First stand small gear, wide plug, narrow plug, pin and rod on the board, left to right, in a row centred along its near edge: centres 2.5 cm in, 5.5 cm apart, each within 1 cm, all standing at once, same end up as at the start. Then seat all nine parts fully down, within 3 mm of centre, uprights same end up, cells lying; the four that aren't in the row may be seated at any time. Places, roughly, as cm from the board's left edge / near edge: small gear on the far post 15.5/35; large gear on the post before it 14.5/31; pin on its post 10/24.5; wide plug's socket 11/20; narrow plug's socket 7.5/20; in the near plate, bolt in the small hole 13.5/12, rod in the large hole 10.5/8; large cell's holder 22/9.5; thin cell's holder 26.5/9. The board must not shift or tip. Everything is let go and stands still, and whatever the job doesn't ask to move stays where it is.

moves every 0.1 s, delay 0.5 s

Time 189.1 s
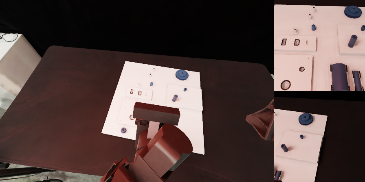C558 R565581278502563577600505494028 L510601283516555582598500481025

R481518519498497500500 L476488497499499501500
R478510526501497501500 L473491496497499502500
R472507534503495501500 L466488496498498502500
R477504528502497501500 L476487498
R476501529503496501500 L477485498500499501500
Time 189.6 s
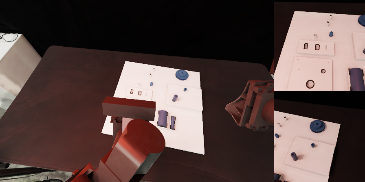C558 R557586286496562578600504502028 L498593282512554583599499486025

R473502531504495501500 L474486499
R468507535503493501500 L469480501499498501500
R475509524501494501500 L480478503
R476509525501494500500 L482471503503500499500
R473507529503494500500 L478468502503500499500
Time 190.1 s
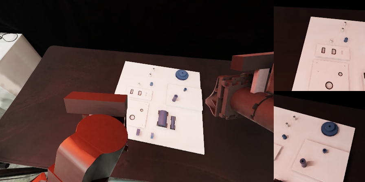C558 R550591295491562578600503508028 L486587281509555583599500490025

R467509534503492501500 L470465502503498499500
R473509525501493500500 L479468503503499499500
R473511525501493500500 L480470503503500499500
R470509530503493501500 L476474502501500500500
R464511535503491501500 L468473501500499501500
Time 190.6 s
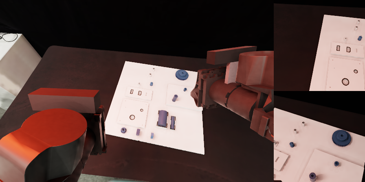C558 R542596305487560579599503514028 L474584280504558582600502494025

R472510524502493501500 L480475502
R472512524501492501500 L482475502502501500500
R470511527502492501500 L480476501501501500500
R465512533503491501500 L473475502501499500500
R469523525500494501500 L478485508499501501500
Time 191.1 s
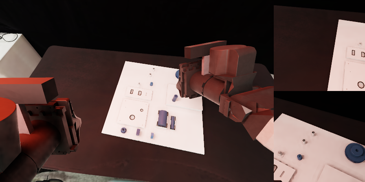C558 R533601315481558579598502521028 L460576279498558581600503500025

R476528518499497501500 L485498511496502501500
R483524512 L493506512495503501500
R488521506498500501500 L498513510494503500500
R491518503497500501500 L501512507496503500500
R493518501497500500500 L501512506496503500500
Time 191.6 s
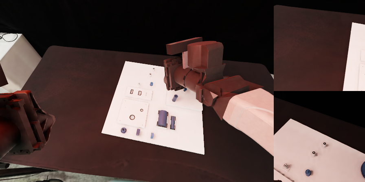C558 R524608325476558578596502528028 L449569279495558581600503504025

R493520500497500500500 L501514506496502500500
R493520499497501500500 L501517506495501500500
R493521497496501500500 L501518505495501500500
R494524496495501500500 L501518505495501500500
R495527495495501500500 L500518504495501500500
